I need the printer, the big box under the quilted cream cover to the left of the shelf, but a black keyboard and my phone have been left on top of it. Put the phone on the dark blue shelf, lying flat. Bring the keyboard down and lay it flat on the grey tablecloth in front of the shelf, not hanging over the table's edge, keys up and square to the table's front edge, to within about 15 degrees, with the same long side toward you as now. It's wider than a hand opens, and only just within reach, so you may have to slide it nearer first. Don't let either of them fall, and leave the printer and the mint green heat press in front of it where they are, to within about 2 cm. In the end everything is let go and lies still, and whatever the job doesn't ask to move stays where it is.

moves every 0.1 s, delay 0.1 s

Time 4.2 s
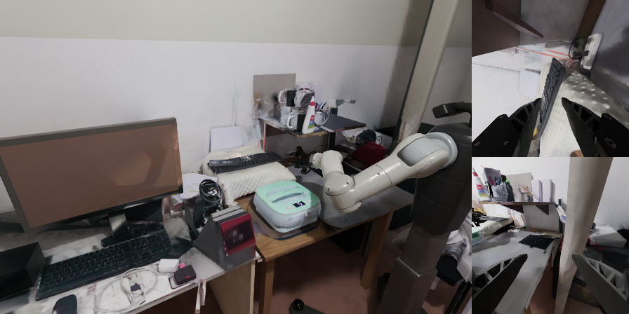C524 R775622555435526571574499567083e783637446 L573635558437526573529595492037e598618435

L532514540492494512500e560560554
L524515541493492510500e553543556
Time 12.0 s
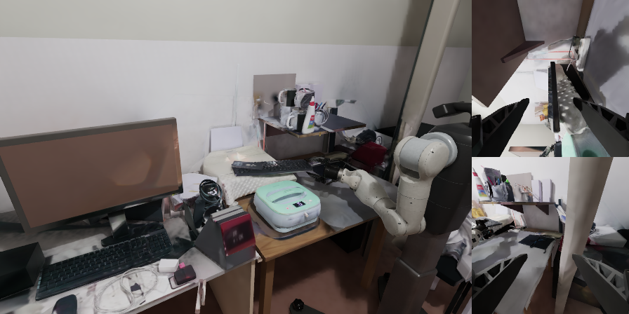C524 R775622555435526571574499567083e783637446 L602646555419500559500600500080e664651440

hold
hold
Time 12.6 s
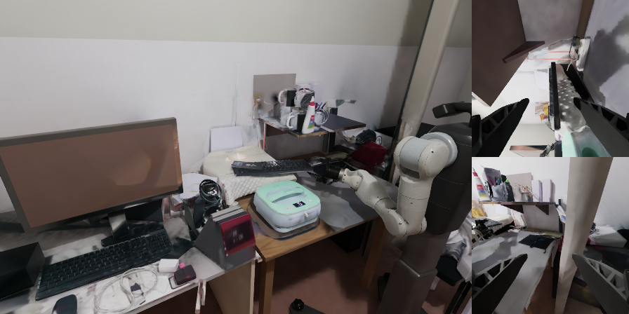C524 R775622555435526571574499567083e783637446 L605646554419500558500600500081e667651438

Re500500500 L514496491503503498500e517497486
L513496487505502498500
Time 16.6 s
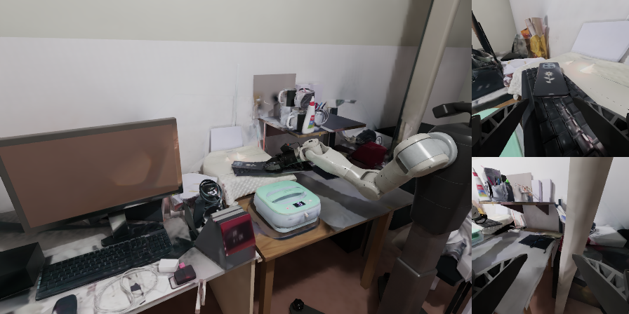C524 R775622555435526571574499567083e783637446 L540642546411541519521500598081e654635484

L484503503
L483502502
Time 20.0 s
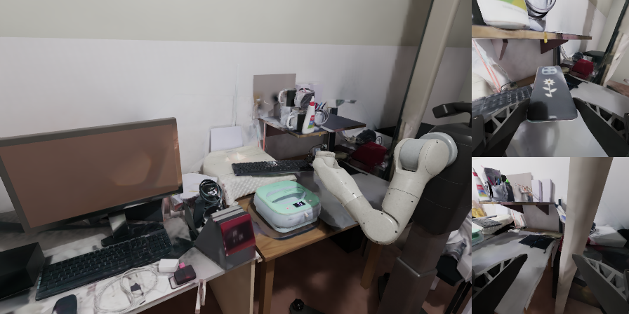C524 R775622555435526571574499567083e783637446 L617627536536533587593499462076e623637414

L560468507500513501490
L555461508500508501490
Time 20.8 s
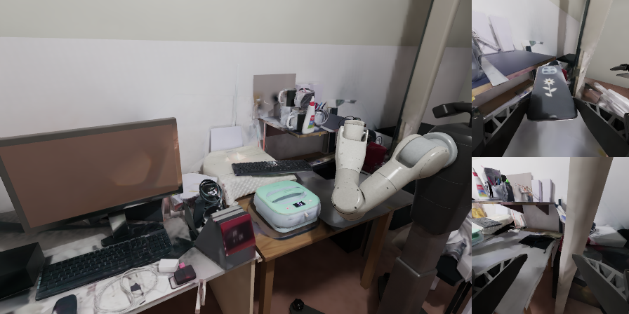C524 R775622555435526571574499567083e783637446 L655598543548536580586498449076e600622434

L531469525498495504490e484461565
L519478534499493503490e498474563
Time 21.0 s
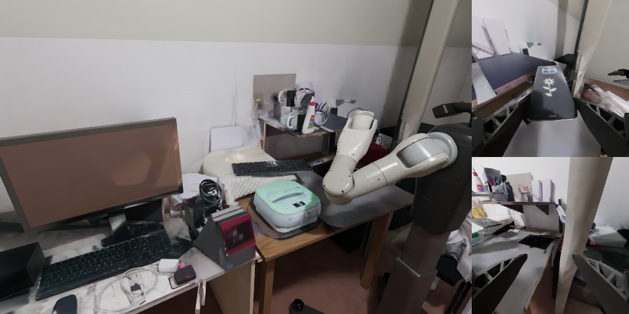C524 R775622555435526571574499567083e783637446 L663591546546538580587499450076e595613445

L505490548499489501490
L495498558499486501490
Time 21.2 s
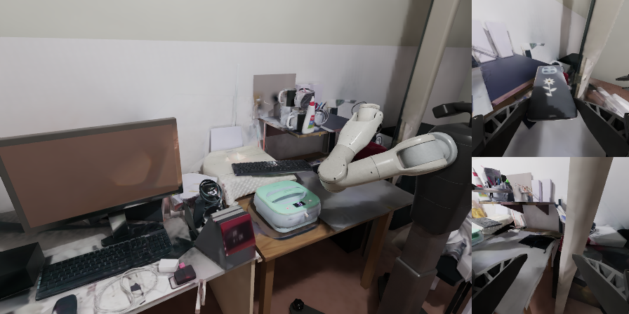C524 R775622555435526571574499567083e783637446 L665588554541540582590500456076e595609457

L491502563498485501490e515486547
L490502564499484500490e517481544
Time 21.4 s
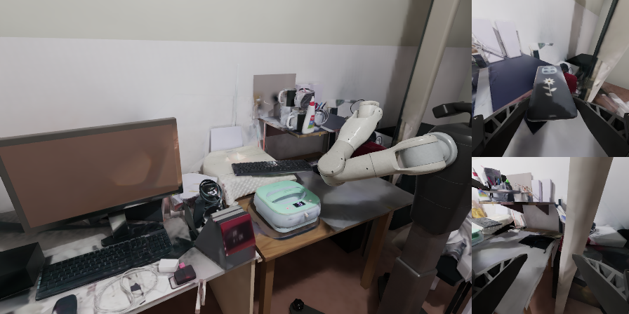C524 R775622555435526571574499567083e783637446 L664588570530541586595500468076e600606470

L488502565499483501490
L490504564498484501490
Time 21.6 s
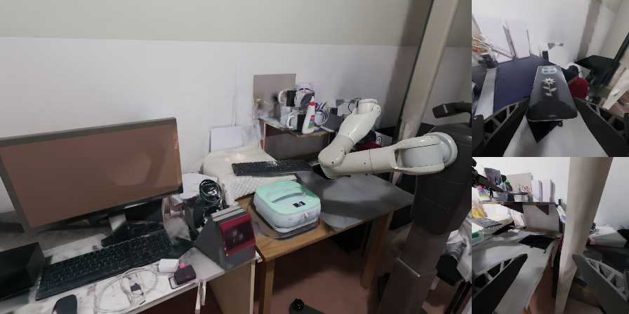C524 R775622555435526571574499567083e783637446 L662589583519542589598500479076e604603480

L490506555499486500490
L490510545499487500490e518483524
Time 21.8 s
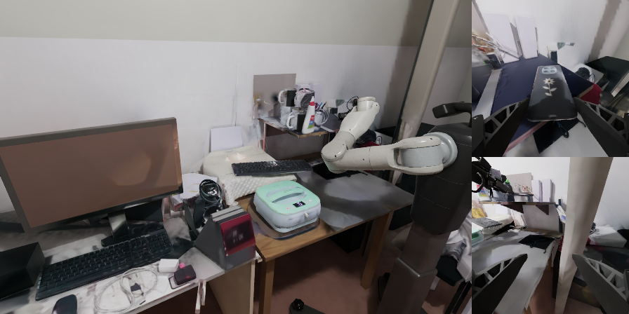C524 R775622555435526571574499567083e783637446 L661589593512542590599500487076e609602486

L494515528499491501490e508487512
L496516514500495501490
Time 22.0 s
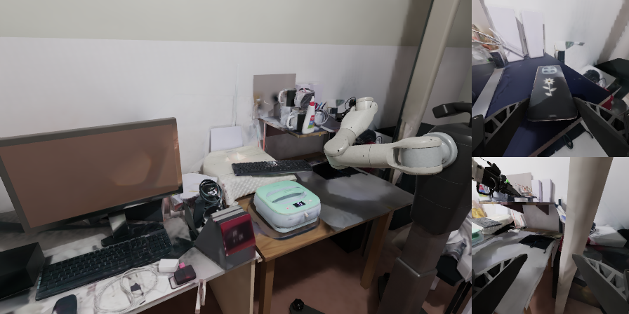C524 R775622555435526571574499567083e783637446 L659592601505543590600499495076e612599490

L498517506
L500517504500498500490
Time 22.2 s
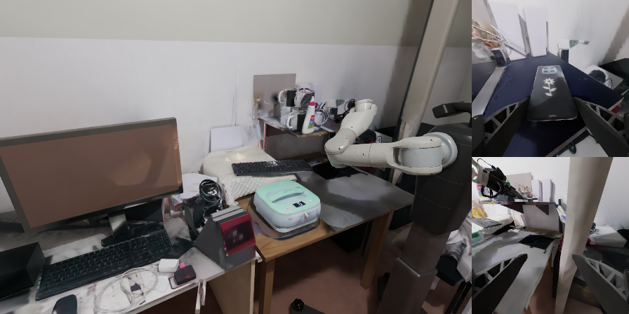C524 R775622555435526571574499567083e783637446 L659595603502543590600500498076e613599491

L500509502
L500503501e499497500
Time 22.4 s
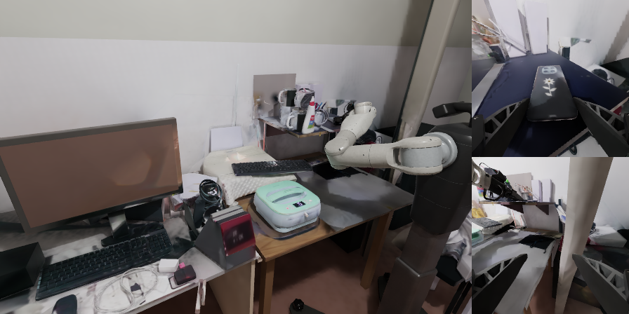C524 R775622555435526571574499567083e783637446 L659598604501543590600500499076e613600490

Le498496500
hold
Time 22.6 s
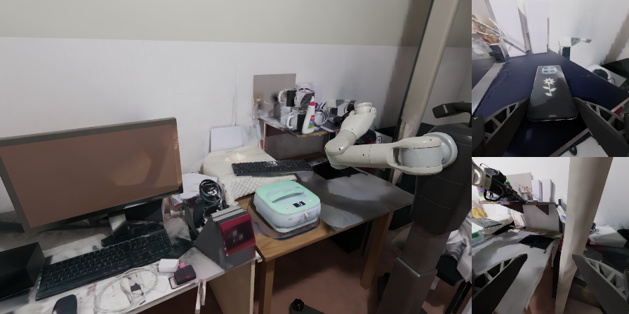C524 R775622555435526571574499567083e783637446 L659598604501543590600500499076e613600490

hold
hold
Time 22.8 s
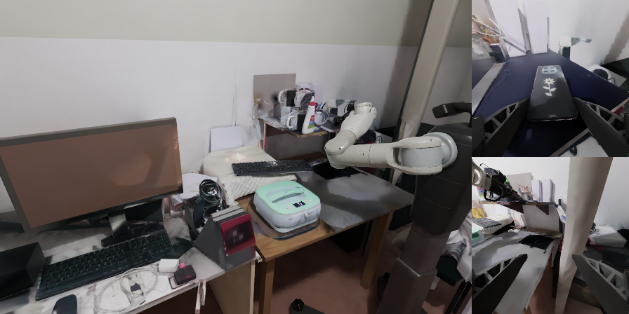C524 R775622555435526571574499567083e783637446 L659598604501543590600500499076e613600490

L500500500500500501514
L500500500500500501507
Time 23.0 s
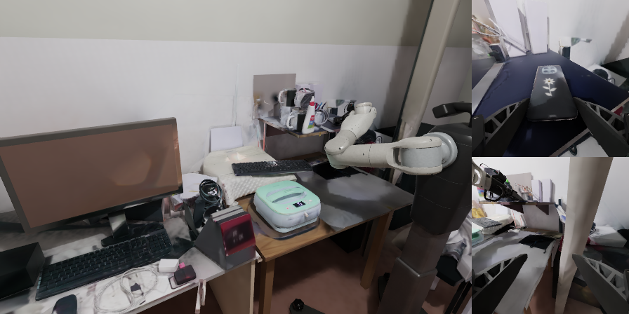C524 R775622555435526571574499567083e783637446 L659598604501543590600500499076e613599490

L500500500500500500506
hold
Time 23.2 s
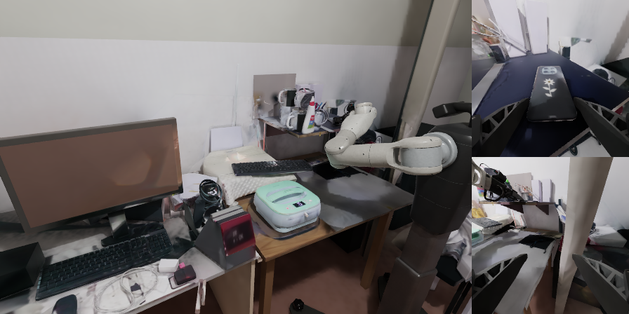C524 R775622555435526571574499567083e783637446 L659598604501543590600500499081e613599490

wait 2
L500497494
L500494489
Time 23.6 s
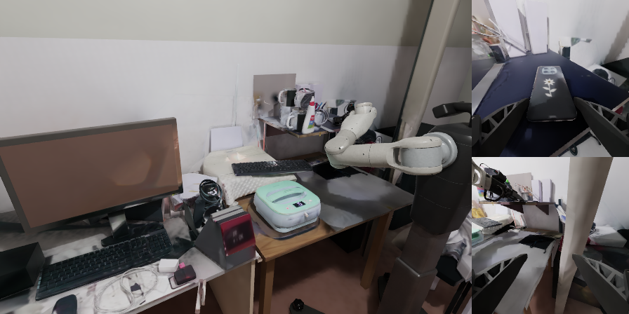C524 R775622555435526571574499567083e783637446 L658598603500543590600500499081e612599490

L501489482
L502487478
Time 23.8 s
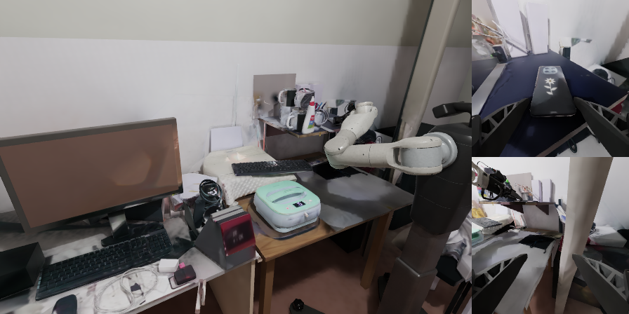C524 R775622555435526571574499567083e783637446 L658597601500543590600500500081e611599489

L502488482
L502492487e492492495
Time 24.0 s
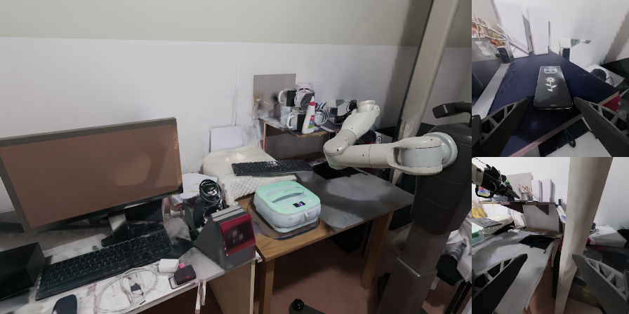C524 R775622555435526571574499567083e783637446 L658593596500543590600500500081e609599488

L501497494e494493497
L501497498
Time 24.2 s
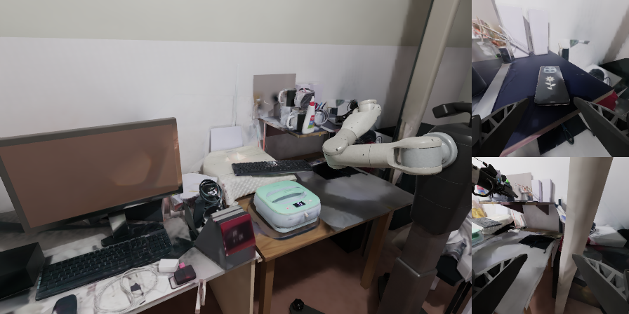C524 R775622555435526571574499567083e783637446 L658593595501543590600500500081e609598487

L502500499
L502500499
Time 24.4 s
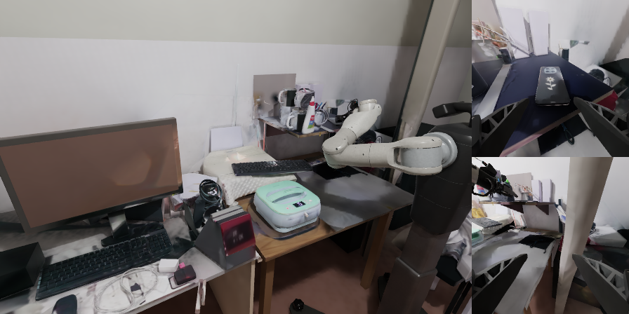C524 R775622555435526571574499567083e783637446 L658593594501543590600500499081e608597487

L502500499
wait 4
L501500491500499504468
L501500481500498507468
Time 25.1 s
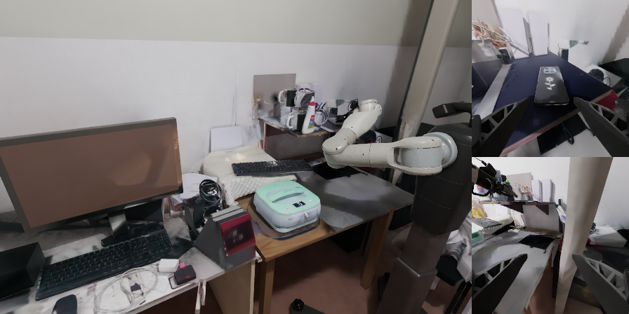C524 R775622555435526571574499567083e783637446 L658593593499543590600502501070e608597487

L504499463500497513480
L504499450500496518500
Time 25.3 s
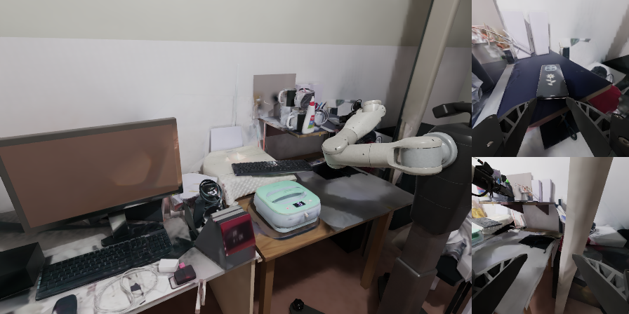C524 R775622555435526571574499567083e783637446 L658593588494543590600508503052e608597486

L504503446500497522500e485464493
L499507447500497524500e480407486
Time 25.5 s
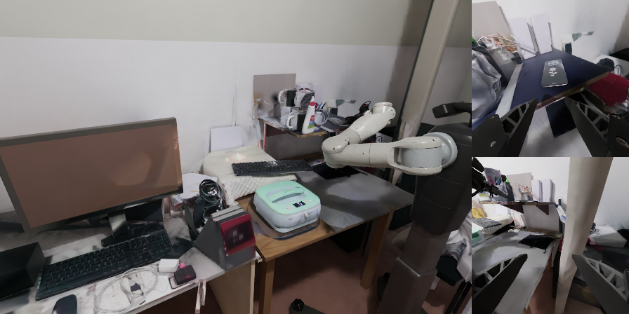C524 R775622555435526571574499567083e783637446 L659594577485542589597522506050e606593485

L486515456499498525500
L475522464497499526500e500420481
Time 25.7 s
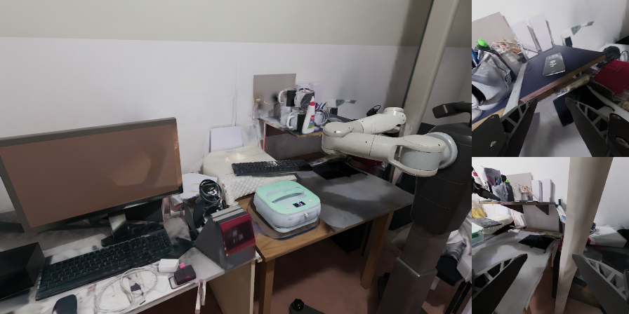C524 R775622555435526571574499567083e783637446 L657597565475539589591542508050e602572482

L468536474494501526500e500459485
L464542482493503526500
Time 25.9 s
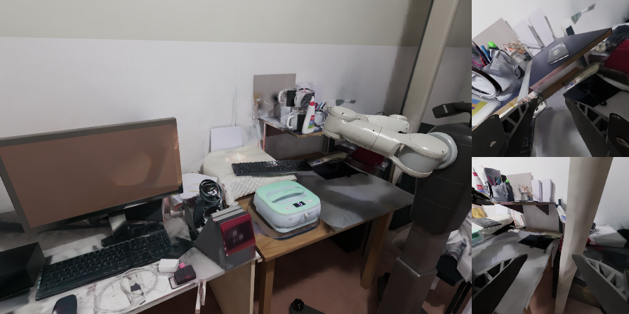C524 R775622555435526571574499567083e783637446 L652602561469537587584554507050e602563479

L460549483491502525500
L460548483491502525500e494506494
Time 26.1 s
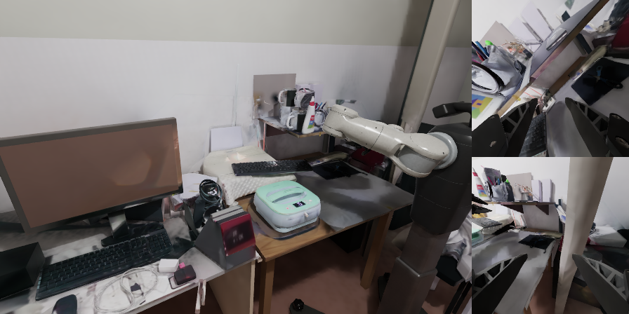C524 R775622555435526571574499567083e783637446 L644611557464535586572570502050e601561477

L456543481491504523500
L453538480491505521500
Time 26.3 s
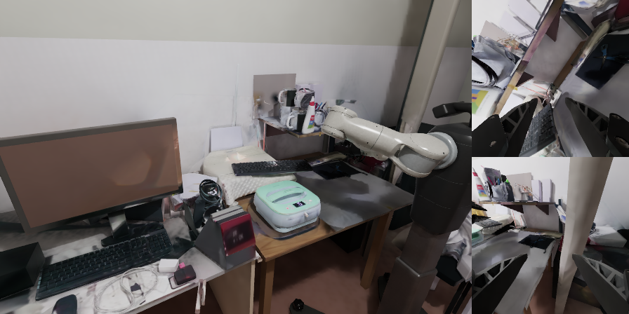C524 R775622555435526571574499567083e783637446 L636621554459534585558581496050e599562475

L450533476491506517500
L448527473491507515500e476505443
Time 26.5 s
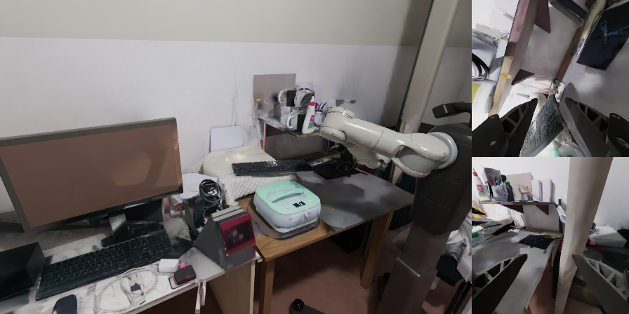C524 R775622555435526571574499567083e783637446 L626628550459533585545588488050e596563468

L445520471491507513500e479499429
L444517470491507510500
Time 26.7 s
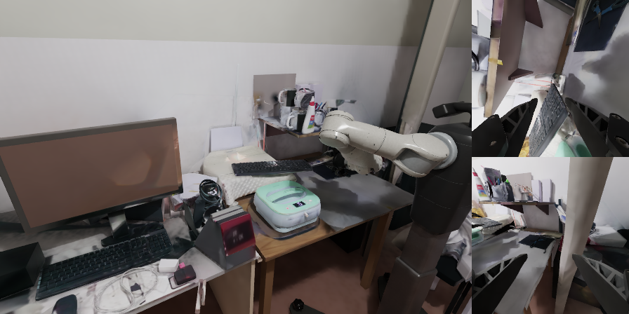C524 R775622555435526571574499567083e783637446 L613634543461534585532592478050e591563453

L443512472492508509500
L442511473492508509500
